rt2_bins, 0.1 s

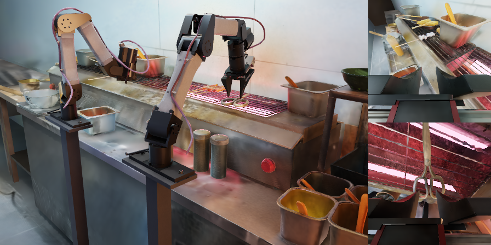R 455 -183 253, 29 10 -95, 30 -95 -1, 47. L 333 382 257, 50 86 -7, 87 -50 -1, 40. Camera -578 -1022 575, 64 70 -32, 74 -68 0

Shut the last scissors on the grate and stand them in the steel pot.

0 128 128 125 127 128 129 116 128 128 128 128 128 128 135
